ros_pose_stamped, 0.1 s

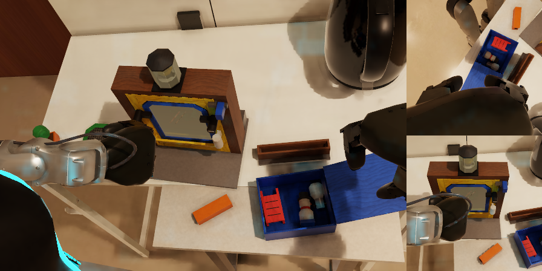R 251 -264 186, -26 25 -93, 74 68 -2, 35, tips -30 62 127, -28 105 123, -56 44 54. L 265 124 134, 46 63 -62, 18 -75 -63, 31, tips 7 67 131, 4 105 135, 43 41 59. Camera 22 -196 708, 44 27 -86, 21 -96 -20
right_pose: {position: {x: 0.2513, y: -0.2640, z: 0.1864}, orientation: {x: -0.397, y: -0.899, z: -0.065, w: 0.173}}
right_gripper: {position: 0.0352}
right_thumb: {thumb_x: -0.0305, thumb_y: 0.0617, thumb_z: 0.1274}
right_index: {index_x: -0.0283, index_y: 0.1051, index_z: 0.1230}
right_middle: {middle_x: -0.0561, middle_y: 0.0444, middle_z: 0.0542}
left_pose: {position: {x: 0.2651, y: 0.1241, z: 0.1342}, orientation: {x: -0.901, y: 0.000, z: -0.253, w: 0.352}}
left_gripper: {position: 0.0310}
left_thumb: {thumb_x: 0.0071, thumb_y: 0.0667, thumb_z: 0.1310}
left_index: {index_x: 0.0042, index_y: 0.1052, index_z: 0.1347}
left_middle: {middle_x: 0.0430, middle_y: 0.0410, middle_z: 0.0587}

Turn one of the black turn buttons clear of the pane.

right_pose: {position: {x: 0.2524, y: -0.2668, z: 0.1874}, orientation: {x: -0.400, y: -0.898, z: -0.067, w: 0.172}}
right_gripper: {position: 0.0316}
right_thumb: {thumb_x: -0.0305, thumb_y: 0.0615, thumb_z: 0.1274}
right_index: {index_x: -0.0285, index_y: 0.1057, index_z: 0.1231}
right_middle: {middle_x: -0.0560, middle_y: 0.0444, middle_z: 0.0538}
left_pose: {position: {x: 0.2794, y: 0.1128, z: 0.1396}, orientation: {x: -0.863, y: 0.074, z: -0.304, w: 0.396}}
left_gripper: {position: 0.0331}
left_index: {index_x: 0.0043, index_y: 0.1057, index_z: 0.1348}
